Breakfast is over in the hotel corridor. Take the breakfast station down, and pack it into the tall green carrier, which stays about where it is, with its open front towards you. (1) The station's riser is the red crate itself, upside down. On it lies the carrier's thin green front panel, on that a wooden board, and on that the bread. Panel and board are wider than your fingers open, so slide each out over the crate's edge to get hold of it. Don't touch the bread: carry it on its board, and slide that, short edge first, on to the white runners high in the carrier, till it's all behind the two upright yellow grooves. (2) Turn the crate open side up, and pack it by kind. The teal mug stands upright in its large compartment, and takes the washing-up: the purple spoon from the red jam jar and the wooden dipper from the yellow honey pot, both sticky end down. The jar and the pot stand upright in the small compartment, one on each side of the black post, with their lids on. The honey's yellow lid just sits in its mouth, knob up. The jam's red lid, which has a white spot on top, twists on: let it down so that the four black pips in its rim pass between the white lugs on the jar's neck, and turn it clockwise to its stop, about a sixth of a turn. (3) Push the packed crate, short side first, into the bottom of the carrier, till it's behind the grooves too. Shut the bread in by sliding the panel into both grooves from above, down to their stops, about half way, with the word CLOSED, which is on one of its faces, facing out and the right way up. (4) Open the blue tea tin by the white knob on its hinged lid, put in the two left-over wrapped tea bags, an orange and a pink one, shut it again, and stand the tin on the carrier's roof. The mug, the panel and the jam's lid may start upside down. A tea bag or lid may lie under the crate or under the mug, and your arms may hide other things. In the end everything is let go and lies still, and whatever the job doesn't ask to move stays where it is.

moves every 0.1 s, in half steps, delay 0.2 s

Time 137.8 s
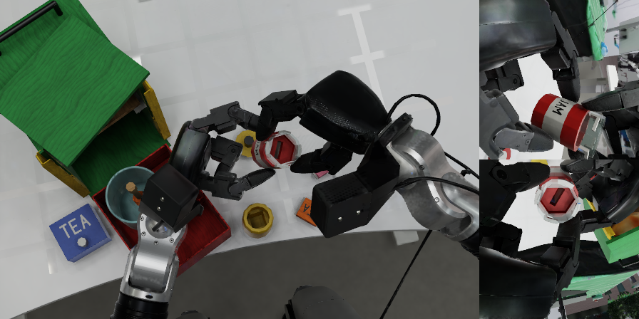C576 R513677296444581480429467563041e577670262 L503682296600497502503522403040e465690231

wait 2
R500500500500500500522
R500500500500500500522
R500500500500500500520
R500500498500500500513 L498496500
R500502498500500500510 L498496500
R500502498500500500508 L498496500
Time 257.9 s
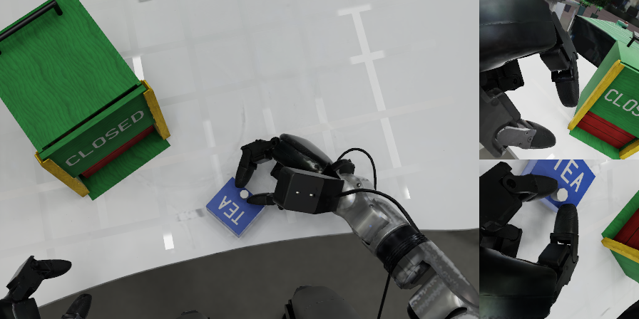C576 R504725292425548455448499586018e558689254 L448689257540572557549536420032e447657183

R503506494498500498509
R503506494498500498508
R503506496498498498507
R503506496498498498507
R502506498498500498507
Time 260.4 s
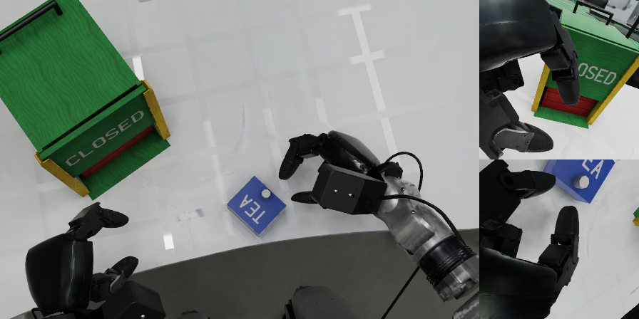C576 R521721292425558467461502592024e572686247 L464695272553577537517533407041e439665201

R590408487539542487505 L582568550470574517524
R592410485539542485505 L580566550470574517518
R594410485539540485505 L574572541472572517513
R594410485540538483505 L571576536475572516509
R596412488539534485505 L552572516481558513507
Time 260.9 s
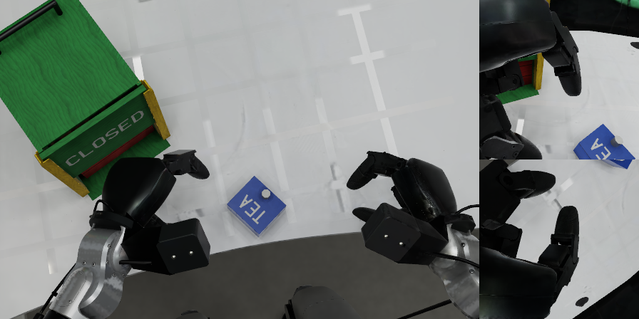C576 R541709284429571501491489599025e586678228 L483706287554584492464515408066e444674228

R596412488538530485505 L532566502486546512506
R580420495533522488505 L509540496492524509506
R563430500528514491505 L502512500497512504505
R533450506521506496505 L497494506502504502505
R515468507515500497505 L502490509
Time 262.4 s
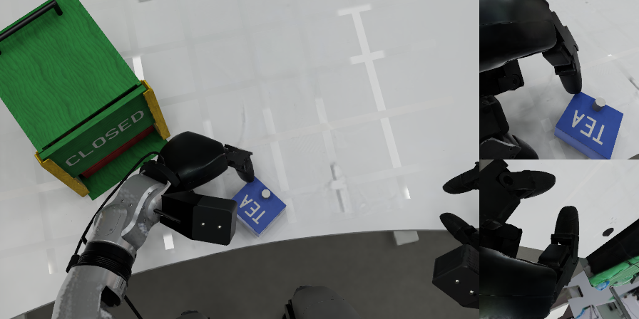C576 R563692280443574536512465593025e589667208 L493719290539585465432501427071e456676245

R500502498500500500505
R498500500500498500505
R498500500500498500505
R502502500500500500505
R502502500500500500505
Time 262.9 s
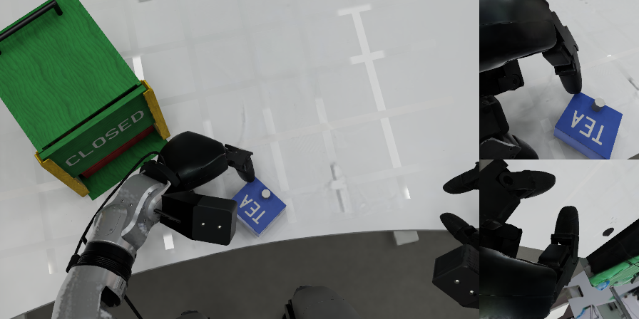C576 R563692280443574536512464593025e589667208 L493719290539585465432501427071e456676245

R500500500500500500505
R500500500500500500505
R500500500500500500505
R500500500500500500505 L517496505
R500500500500500500505 L535490509500502500500
R500500500500500500505 L544496506500504500500
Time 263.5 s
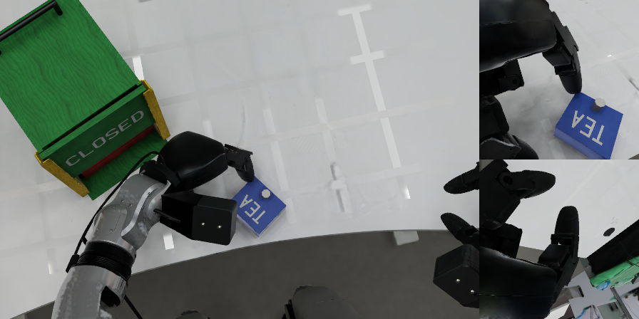C576 R564692280443574536513465593025e589667208 L493719290539585465432501427071e456676245

R500500500500500500505 L543506500
R500500500500500500505 L525510499
R500500500500500500505 L508508500
R500500500500500500505 L500504500
R500500500500500500505
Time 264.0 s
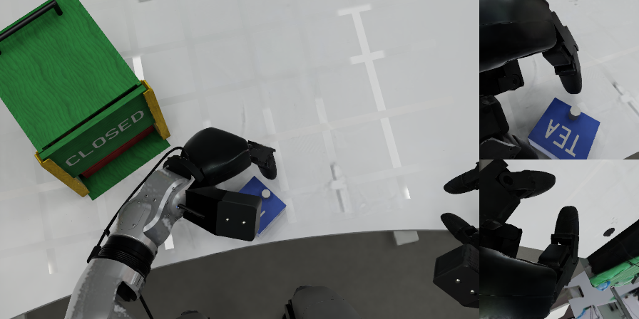C576 R564692280443574536513465593025e589667208 L500718291539585464431501428071e460677247

R500500500500500500505
R500500500500500500505
R500500500500500500505
R500500500500500500505
R500500500500500500505 L507514493
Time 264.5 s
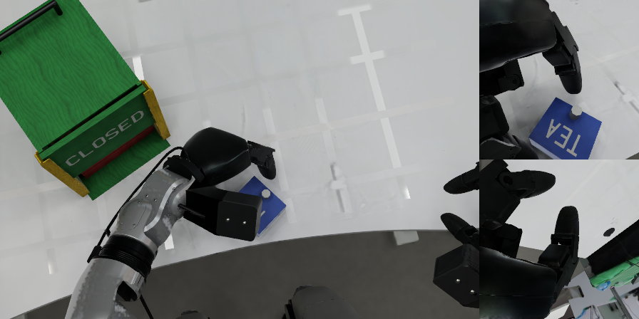C576 R564692280443574536513465593025e589667208 L500719291538585464431501428071e460677247

R500500500500500500505 L512526488
R500500500500500500505 L508526489
R500500500500500500505 L504526491
R500500500500500500505 L504524491
R500500500500500500505 L506522489
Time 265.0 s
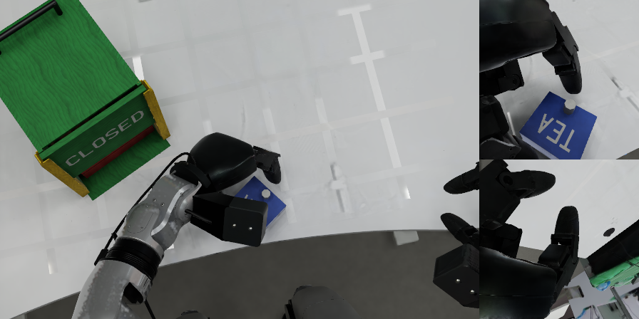C576 R564692280443574536513465593025e589667208 L502722290538585465431501428071e461678247

R500500500500500500505 L504520491
R500500500500500500505 L501516492
R500500500500500500505 L501516492
R500500500500500500505 L504518491
R500500500500500500505 L504518491
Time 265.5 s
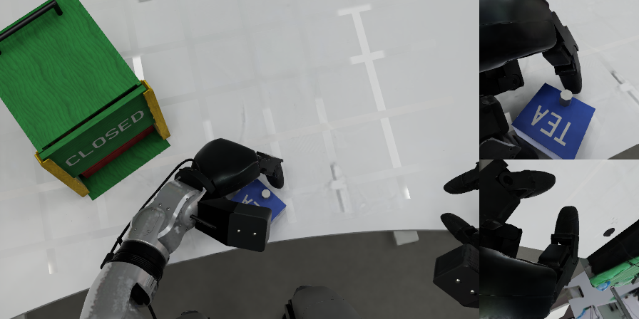C576 R564692280443574536513465593025e589667208 L503725289538586465431502428071e463679247

R500500500500500500505 L501512492498502500460
R500500500500500500505 L499508494498502502460
R500500500500500500505 L499506494498502502460
R500500500500500500505 L501504496498500502460
R500500500500500500505 L501504496498500502460
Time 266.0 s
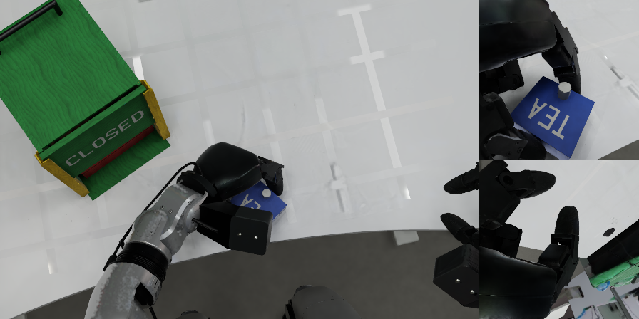C576 R564692280443574536512465593025e589667208 L504727288538585465431502428057e464680247

R500500500500500500505 L501504496498500502460
R500500500500500500505 L499504496
R500500500500500500505 L499504496
R500500500500500500505 L501504496
R500500500500500500505 L498504498
R500500500500500500505 L498504498
R500500500500500500505 L498504498
R500500500500500500505 L498504498
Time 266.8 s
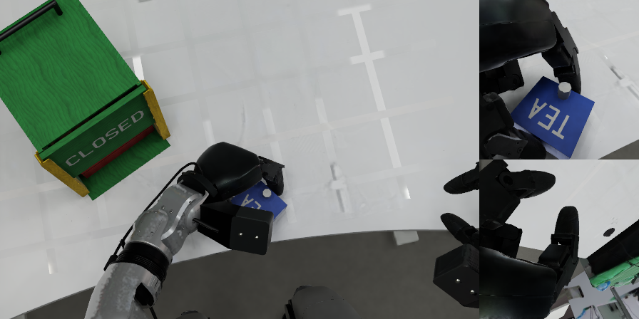C576 R564692280443574536512465593025e589667208 L504727288538585465431501428057e464680247

R500500500500500500505 L496504497
R500500500500500500505 L496504497
R500500500500500500505 L498502498
R500500500500500500505
R500500500500500500505
R500500500500500500505 L500488498
R500500500500500500505 L500474498
R500500500500500500505 L498446500
R500500500500500500505 L499420508503498494490
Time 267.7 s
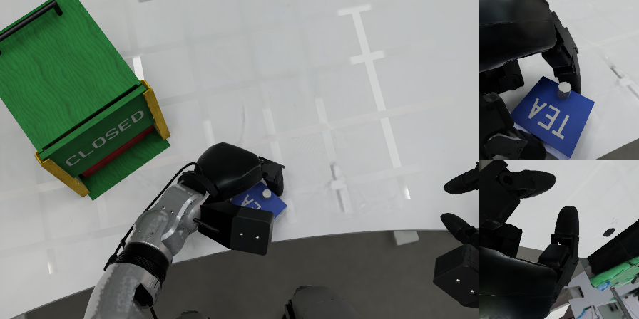C576 R564692280443574536512465593025e589667208 L504727287537586464430499428058e463679246

R500500500500500500505 L493382515508496491490
R500500500500500500505 L489362516508494489490
R500500500500500500505 L472354517508486491490
R500500500500500500505 L467352522510480490490
R500500500500500500505 L454356528512472492490
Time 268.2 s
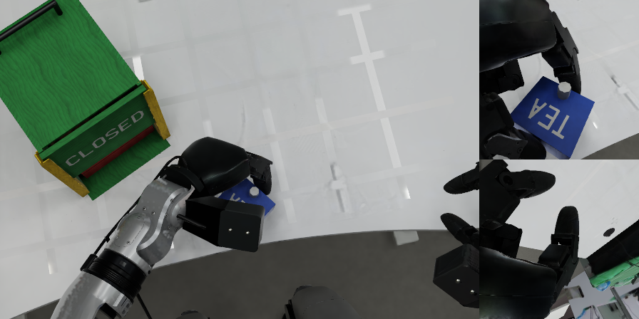C576 R564692280443574536513465593025e589667208 L499711286536585462433495426058e453675243

R500500500500500500505 L447358533512468492490
R500500500500500500505 L438364537511462494490e462436495
R500500500500500500505 L433368542511458494490e468434498
R500500500500500500505 L426378547509454494490
R500500500500500500505 L424384549509454494490
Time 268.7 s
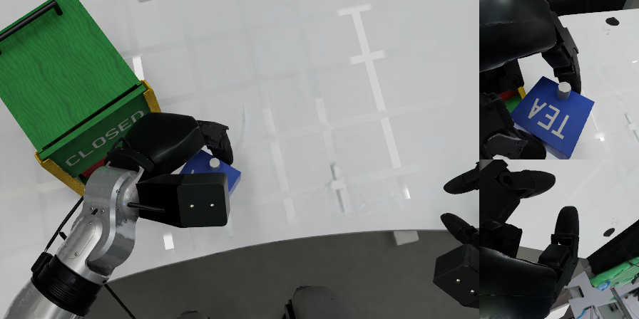C576 R564692280443574536513465593025e589667208 L486687290543585471451496413058e444665240

R500500500500500500505 L414390557511450496490
R500500500500500500505 L406394564511446496490
R500500500500500500505 L401406571511442496490
R500500500500500500505 L394416575511440498490
R500500500500500500505 L391438581510438500490
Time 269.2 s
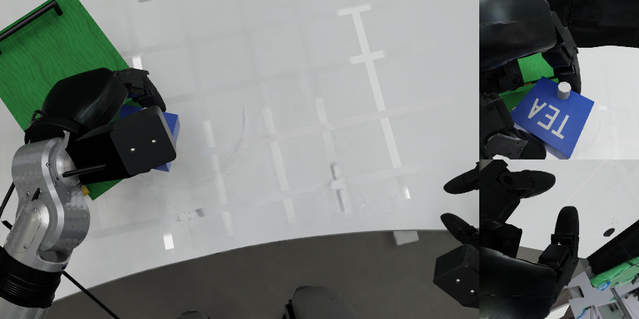C576 R564692280443574536513465593025e589667208 L470668300552585487483495402058e442654242

R500500500500500500505 L388458585510440502490
R500500500500500500505 L395496582507444503490
R500500500500500500505 L400522577507450503490
R500500500500500500505 L431540552507466505490
R500500500500500500505 L454540528509480506490
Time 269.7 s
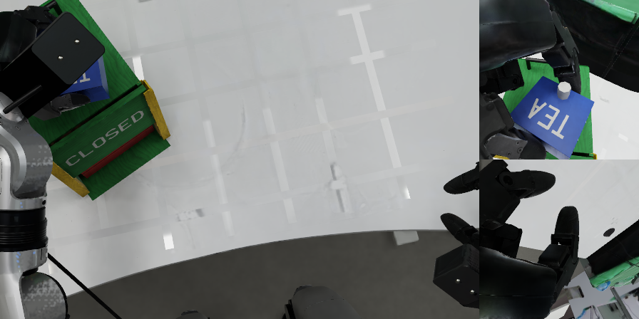C576 R564692280443574536513465593025e589667208 L451663317553584509524495403058e447648251

R500500500500500500505 L475514514511492506490
R500500500500500500505 L491488513511500504490
R500500500500500500505 L496474511511502504490
R500500500500500500505 L496472509509500504490
R500500500500500500505 L498472510509500504490
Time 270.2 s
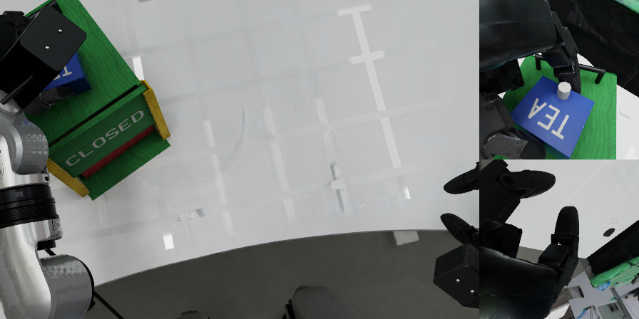C576 R564692280443574536513465593025e589667208 L444673321551585515536495407058e452649255

R500500500500500500505 L498472510509500504490
R500500500500500500505 L497478507507500503490
R500500500500500500505 L499484506506500503490
R500500500500500500505 L500492502
R500500500500500500505 L500496500
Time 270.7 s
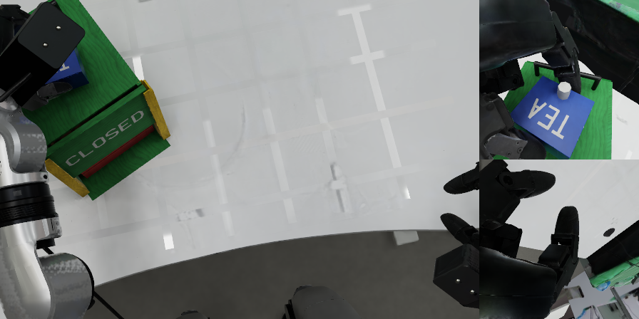C576 R564692280443574536513465593025e589667208 L444670322550585518536498407058e452649255

R500500500500500500505
R500500500500500500505
R500500500500500500505
R500500500500500500505
R500500500500500500505
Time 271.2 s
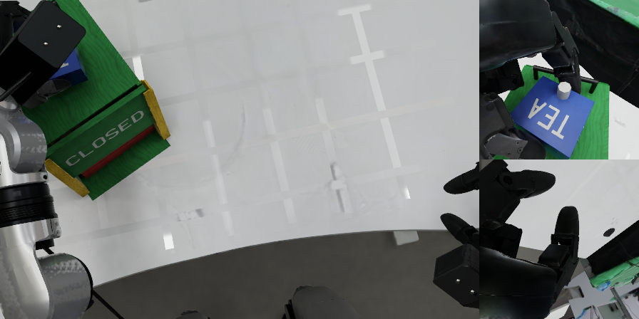C576 R564692280443574536513465593025e589667208 L444669322549585519536500407058e452648255

R500500500500500500505
R500500500500500500505
R500500500500500500505 L500506502
R500500500500500500505 L500512502502500500490
R500500500500500500505 L498518502
R500500500500500500505 L502514502504500501490
R500500500500500500505 L504510503
R500500500500500500505 L506510503
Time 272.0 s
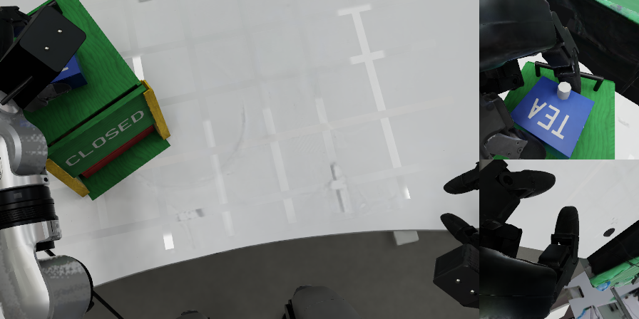C576 R564692280443574536513465593025e589667208 L443672322548585519537500407058e452650255

R500500500500500500505 L502508502
R500500500500500500505 L502506502500500500524
R500500500500500500505 L502504500500502500524
R500500500500500500505 L502504500500502500520
R500500500500500500505 L504502501500502498513
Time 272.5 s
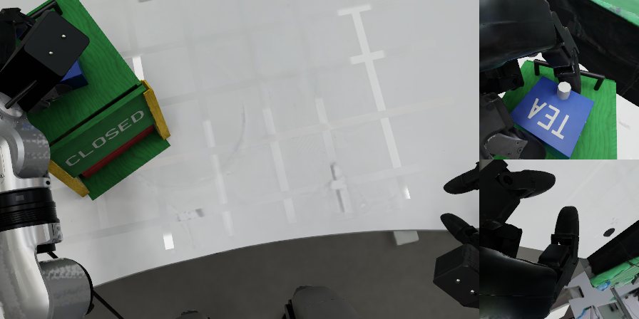C576 R564692280443574536513465593025e589667208 L443673322547586520537502407060e452651254

R500500500500500500505 L502504500498500498509
R500500500500500500505 L502504500498500500507
R500500500500500500505 L502502500500500500506
R500500500500500500505 L502498500500502500505
R500500500500500500505 L502498500500500500505
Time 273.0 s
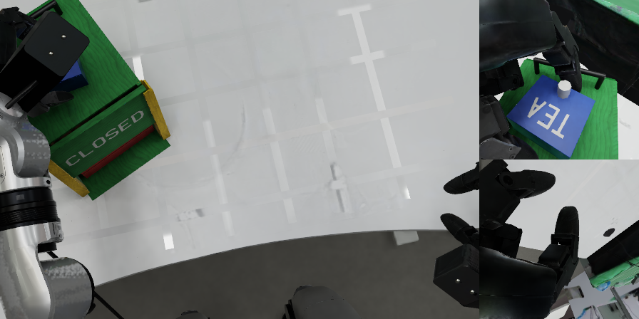C576 R564692280443574536513465593025e589667208 L443674322548586520537501407071e452651255

R500500500500500500505 L498502500500500500505
R500500500500500500505
R500500500500500500505
R500500500500500500505
R500500500500500500505
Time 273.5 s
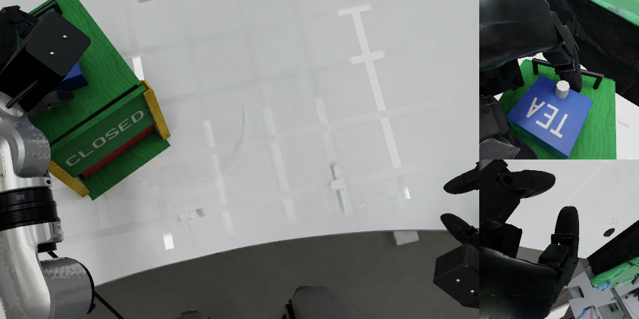C576 R564692280443574536513465593025e589667208 L443674322548586520536502407072e452651254

R500500500500500500505
R500500500500500500505 L489480494
L478460490
L469440480
L466436475
L475454448499498504500
L493472427499498508500
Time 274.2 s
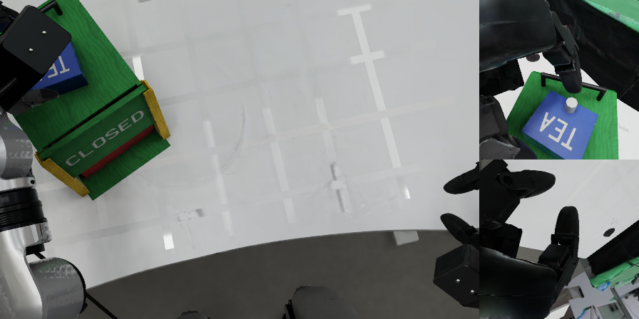C576 R564692280443574536513465593025e589667208 L439667320548585521536502407072e449648252

L514490403504498509500
L536498399511500508500
L538508395519498508500
L539506402527498507500
L537512403533496506500
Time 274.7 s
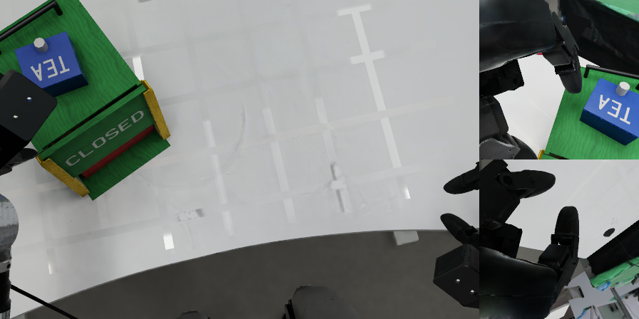C576 R564692280443574536513465593025e589667208 L437667300541589520540502408072e438652234

L532510406540494506500e500530372
L527514410546492503500e520544365
L524518415551492500500
L522524419553494498500
L513530419548492503500
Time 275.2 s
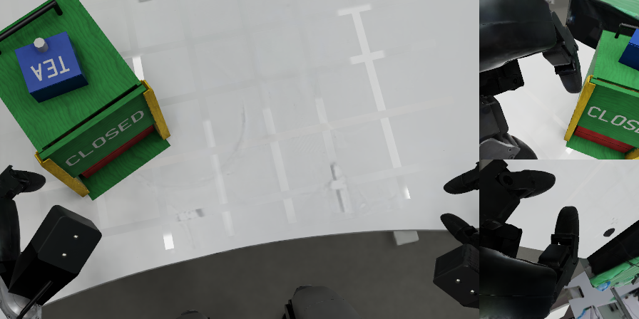C576 R564692280443574536513465593025e589667208 L445681275542584535544514412072e437660206

L509524430535498507500
L509518441521502508500
L505508464509504508500
L501504482503502507500
L499500494
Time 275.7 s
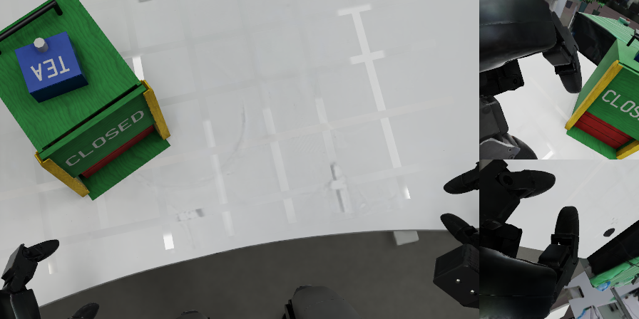C576 R564692280443574536513465593025e589667208 L448689259542571557550534420072e452667182

L496504491
L496504491
L496504491
L495504493
L497502495
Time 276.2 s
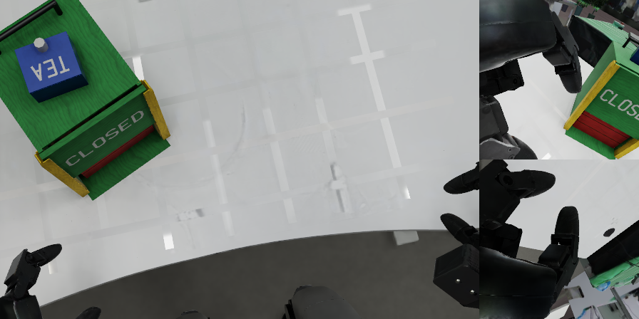C576 R564692280443574536513465593025e589667208 L449689258542570557548537420072e453666181

hold
hold
hold
hold
hold
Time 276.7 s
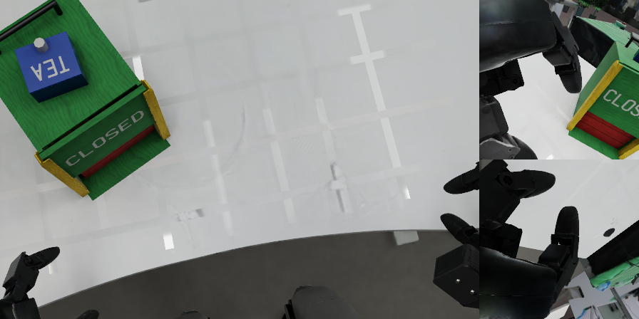C576 R564692280443574536513465593025e589667208 L448689257541571557548536420072e453666180

hold
hold
hold
hold
hold
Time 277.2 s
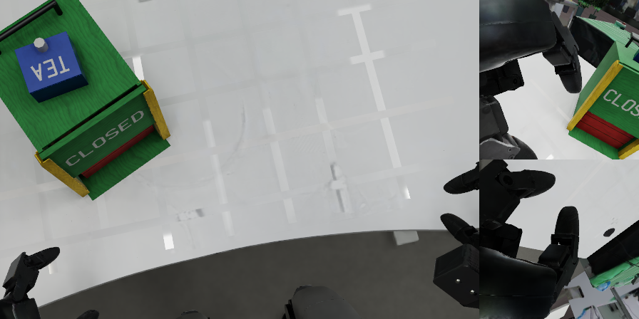C576 R564692280443574536513465593025e589667208 L448689257541571557548536420072e453666180

hold
hold
hold
hold
hold
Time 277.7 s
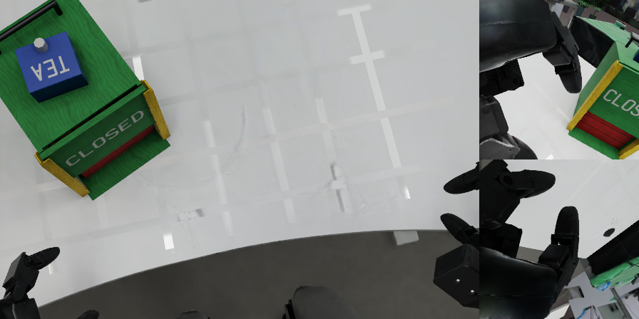C576 R564692280443574536513465593025e589667208 L448689257541571557548536420072e453666180

done
